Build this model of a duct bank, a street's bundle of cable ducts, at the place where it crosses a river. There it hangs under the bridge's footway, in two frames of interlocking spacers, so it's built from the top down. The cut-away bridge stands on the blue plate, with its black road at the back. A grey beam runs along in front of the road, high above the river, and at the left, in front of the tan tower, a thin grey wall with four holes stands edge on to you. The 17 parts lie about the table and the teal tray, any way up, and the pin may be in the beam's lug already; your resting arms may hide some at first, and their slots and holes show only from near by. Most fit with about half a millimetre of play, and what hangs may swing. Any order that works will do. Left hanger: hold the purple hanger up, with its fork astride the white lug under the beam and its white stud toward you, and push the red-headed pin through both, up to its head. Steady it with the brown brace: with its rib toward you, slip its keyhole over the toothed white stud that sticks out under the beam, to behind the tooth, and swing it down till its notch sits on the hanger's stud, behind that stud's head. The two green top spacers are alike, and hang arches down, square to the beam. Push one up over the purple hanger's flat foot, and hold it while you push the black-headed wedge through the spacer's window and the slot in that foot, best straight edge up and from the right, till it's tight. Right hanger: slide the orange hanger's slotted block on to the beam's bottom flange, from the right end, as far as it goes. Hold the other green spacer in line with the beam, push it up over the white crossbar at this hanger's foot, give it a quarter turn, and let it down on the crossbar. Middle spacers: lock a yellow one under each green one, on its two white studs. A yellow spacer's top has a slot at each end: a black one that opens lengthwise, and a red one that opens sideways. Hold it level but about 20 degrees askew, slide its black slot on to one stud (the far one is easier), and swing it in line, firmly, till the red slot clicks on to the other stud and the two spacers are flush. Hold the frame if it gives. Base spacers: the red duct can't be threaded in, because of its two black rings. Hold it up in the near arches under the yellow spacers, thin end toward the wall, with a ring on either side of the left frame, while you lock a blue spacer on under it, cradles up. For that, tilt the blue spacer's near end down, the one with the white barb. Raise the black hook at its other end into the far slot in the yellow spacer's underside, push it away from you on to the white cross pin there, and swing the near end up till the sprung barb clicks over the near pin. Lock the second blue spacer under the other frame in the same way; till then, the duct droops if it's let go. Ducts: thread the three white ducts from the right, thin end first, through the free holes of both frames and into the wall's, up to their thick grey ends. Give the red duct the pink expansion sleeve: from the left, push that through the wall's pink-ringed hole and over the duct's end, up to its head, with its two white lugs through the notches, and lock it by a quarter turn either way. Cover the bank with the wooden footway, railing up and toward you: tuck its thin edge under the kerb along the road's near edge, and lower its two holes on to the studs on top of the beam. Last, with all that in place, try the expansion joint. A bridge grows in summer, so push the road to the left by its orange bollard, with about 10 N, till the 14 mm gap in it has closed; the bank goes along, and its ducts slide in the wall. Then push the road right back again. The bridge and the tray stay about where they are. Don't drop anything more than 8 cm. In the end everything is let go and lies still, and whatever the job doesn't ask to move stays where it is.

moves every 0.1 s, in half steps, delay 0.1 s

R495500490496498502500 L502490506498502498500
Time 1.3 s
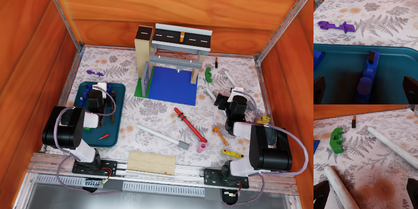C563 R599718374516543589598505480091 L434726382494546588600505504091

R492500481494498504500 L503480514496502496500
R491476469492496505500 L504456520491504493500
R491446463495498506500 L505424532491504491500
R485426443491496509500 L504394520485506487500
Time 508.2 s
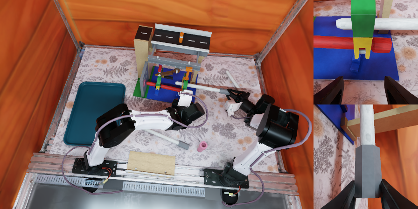C563 R597714378442518580507404527028 L538712363514552584598502483049

R476486502506506498490
R478486504506506498490
R478486502506506498490
R478486502506506498490
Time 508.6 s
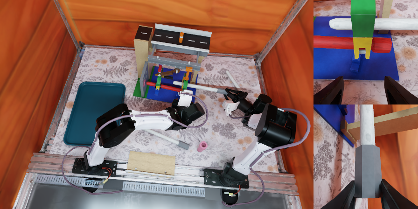C563 R594714378442518580507404527028 L538712363514552584598502483049

R476486502506506498490
R478484502506506498490
R478484502506508498490
R478484502506508498490
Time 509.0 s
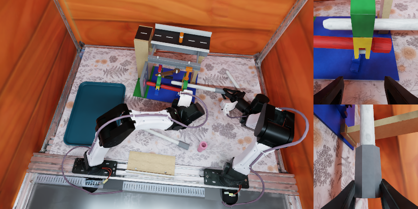C563 R592714379442518580507404527028 L538712363514552584598502483049

R476484502506508498490
R478484502506506498490
R480484502506506498490
R480484502506508498490
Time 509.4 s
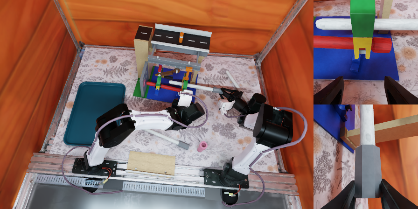C563 R589714379442518580507404527028 L538712363514552584598502483049

R478484502506508498490
R480484502508508497490
R480484502508508497490
R480484502508508497490
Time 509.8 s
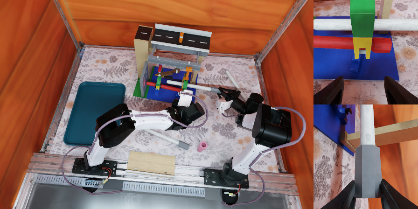C563 R586714380442519579507404528028 L538712363514552584598502483049

R478484502508508497490
R482482503508508497490
R482482503508508497490
R482480503508508499490
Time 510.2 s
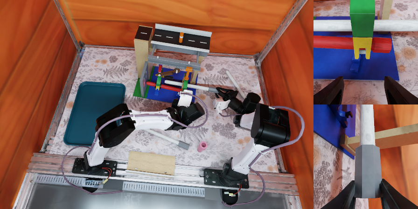C563 R583714380442519579507404528028 L538712363514552584598502483049

R480480502508508499490
R482480501508508499490
R484484501508508497490
R484486501508508497490
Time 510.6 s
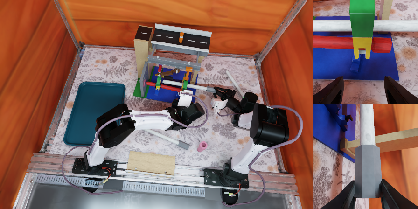C563 R580714381442519579507404528028 L538712363514552584598502482049

R484490501506508500490
R484492501506508500490
R486494501506508500490
R486494501506508500490
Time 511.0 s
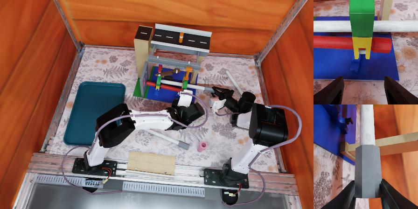C563 R578714381442519579507404528028 L538712363514552584598502482049

R482494501506508500490
R476492504504508500490
R474494504504508500490
R500500500500500500490
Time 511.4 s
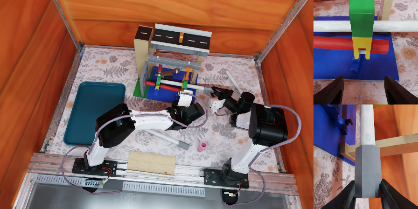C563 R577714381442519579507404528028 L538712363514552584598502482049

hold
hold
R496498502
R496496504
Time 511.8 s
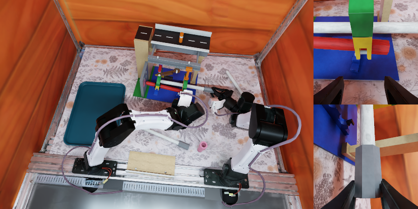C563 R577715381442520579507405530028 L538712363514552584598502482049

R498496504
R502482506508500497490
R509468509514500495490
R515470509514502495490
R519474507512504495490
R516476505510504497490
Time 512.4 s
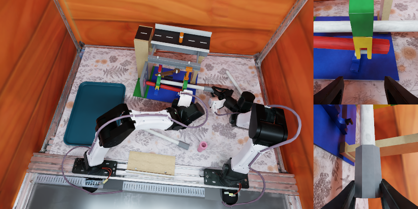C563 R578714381442519579506404528028 L538712363514552584598502482049

R520480504510506497490
R522482504508508497490
R520482504508508497490
R516482505508506497490
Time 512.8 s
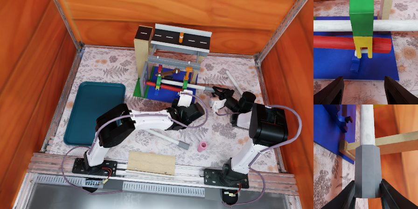C563 R579714381443519580506404528028 L538712363514552584598502482049

R514482505508506497490
R514482503508506497490
R514482505508506497490
R514482503508506497490
R512482503508504497490
R508484503508504497490
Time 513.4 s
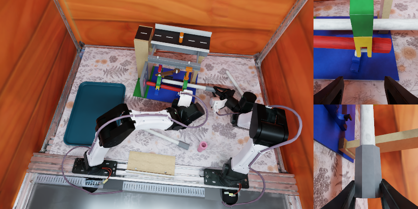C563 R580714381443519580506404527028 L538712363514552584598502482049

R504486502506504498490
R502492502
R502494500
hold
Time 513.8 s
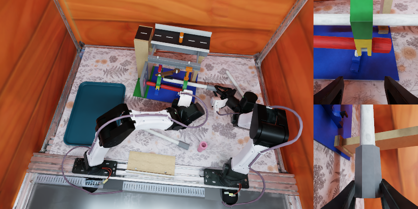C563 R581712382445518581506403525028 L538712363514552584598502482049

hold
hold
R496500496
R496502496
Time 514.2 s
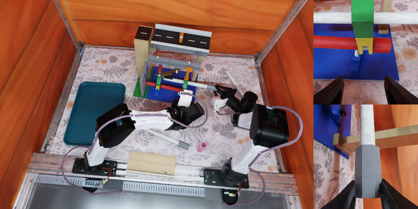C563 R581712382446517582505403524028 L538712363514552584598502482049

R496500498
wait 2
R496506500
R494510502496500500490
R492516505496502502490
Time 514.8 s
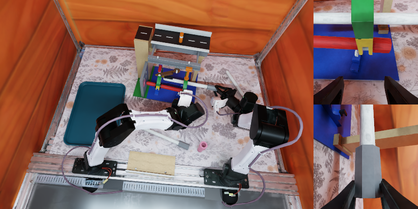C563 R581712382446517582505403524028 L538712363514552584598502482049

R493520507494504502490
R491524509492504503490
R486528503490502503490
R484532501488502505490
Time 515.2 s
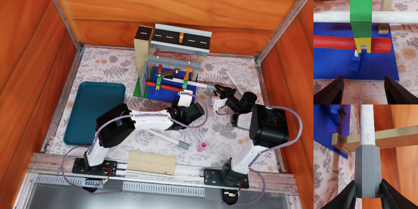C563 R581711382447517583505403523028 L538712363514552584598502482049

R484534497488502505490
R482538497486502505490
R484538497486502503490
R482536499488502503490
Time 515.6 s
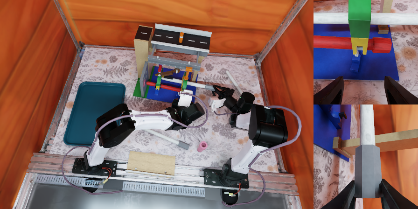C563 R578712382446517583505403524028 L538712363514552584598502482049

R482536501488502503490
R480534502488502503490
R480534504488502503490
R474534504488502503490
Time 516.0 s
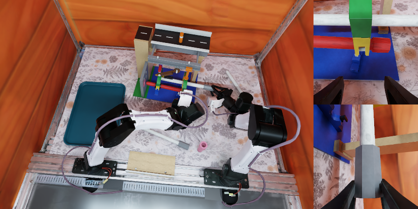C563 R577712382446518582505403524028 L538712363514552584598502482049

R472532506488502503490
R478534506488502503490
R486534505488504503490
R487530507490504503490
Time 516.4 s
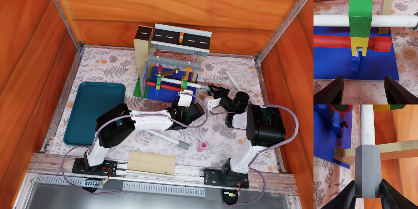C563 R573712383446518582506403525028 L538712363514552584598502482049

R487528509492502503490
R485524513492502501490
R485522515494502500490
R485518517
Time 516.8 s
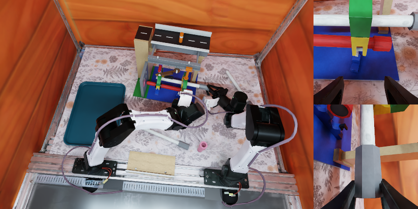C563 R571712383446518582506403525028 L538712363514552584598502482049

R485518517
R484518519
R482518520
R482518520
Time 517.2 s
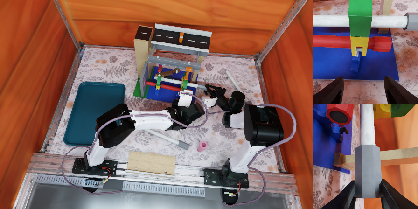C563 R569712383446518582506403525028 L538712363514552584598502482049

R482518522
R482518522
R480518522
R480518522
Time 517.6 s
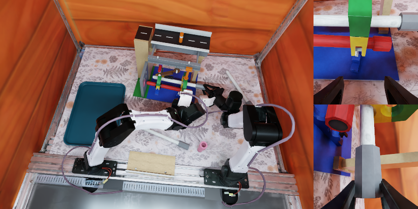C563 R566712384447518583506403525028 L538712363514552584598502482049

R480518522
R478518522
R478518520
R478518520
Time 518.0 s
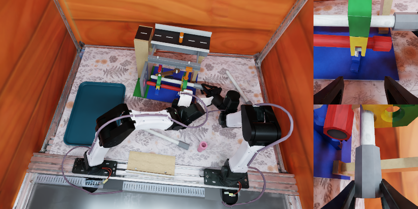C563 R564712384447518583506403525028 L538712363514552584598502482049

R478518520
R476516520498500500490
R476514520
R476512520
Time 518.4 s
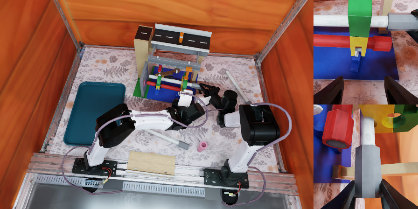C563 R561712385447519583506404526028 L538712363514552584598502482049

R482512520
R480510520500498500490
R476510520
R472508520
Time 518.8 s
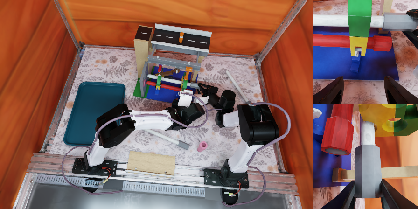C563 R559712385447519583506404526028 L538712363514552584598502482049

R477508518
R483508517
R485508517
R485508517
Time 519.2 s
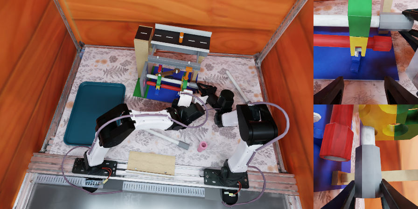C563 R558712386447519583506404526028 L538712363514552584598502482049

R485508517
R485508517
R500500500500500500490
hold
hold
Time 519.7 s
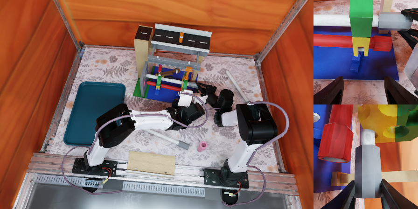C563 R558712386447518583506403525028 L538712363514552584598502482049

hold
R496506500498500500490
R492512501496498500490
R492512501
R486510503
R486510503
R490510505
R495510506
R496510506
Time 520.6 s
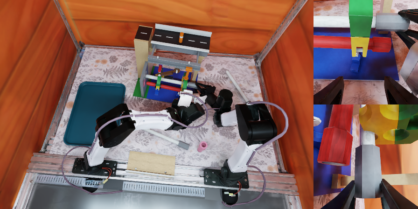C563 R557712386446519582506403526028 L538712363514552584598502482049

R496510504
R496510506
R496510506
R496510504
R500508502
R502508500
R502508500
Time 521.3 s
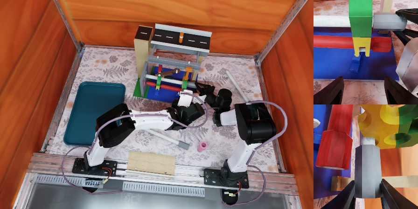C563 R556713386446518582506404526028 L538712363514552584598502483049

R502508500
R502506500
R502506500
R502506500
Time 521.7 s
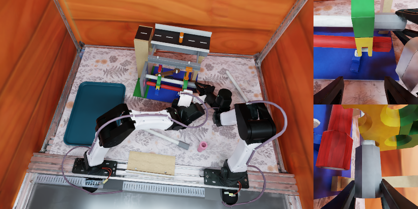C563 R556713387446519582506404526028 L538712363514552584598502483049

R502506500
R502506500
R502506500
R502506500
R502506500
R502506498
R502506498
R502506498
R502506498
R502506498
R502506498
R500506498
R502504498
R500504498
R500504498
R500504498
R500504498
R500504498
R500504498
R500504498
R500504498
R500504498
R500504498
R500504498
R500504498
R500504498
R500504498
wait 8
R505510490494498498490
R510518479490496499490
R520520478490496497490
R526516478492498497490
R533516481494502496490
R533516483494502495490
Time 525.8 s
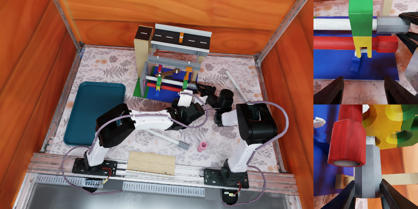C563 R557714385445520581507404528028 L538712363514552584598502482049

R535516487496504494490
R539516491496506494490
R533516491496506494490
R533514491496506494490
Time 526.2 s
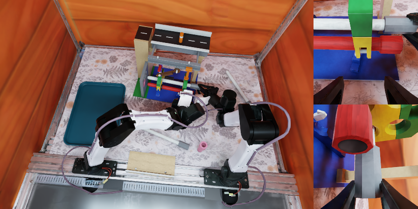C563 R560714385445520581508405529028 L538712363514552584598502482049

R536514493498508494490
R538514493497508492490
R536514495497508492490
R536514497497510492490
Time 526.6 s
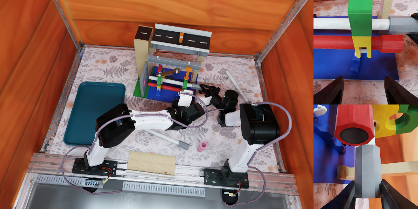C563 R562714385445520581508405529028 L538712363514552584598502482049

R538512499499512492490
R538512501499512492490
R536512499499512492490
R534512499499512492490
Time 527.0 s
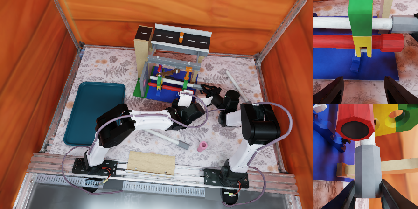C563 R564714385445520581508405529028 L538712363514552584598502482049

R532512499499512492490
R532512499499510492490
R532514499497510492490
R530514500497512492490
R526512500499510492490
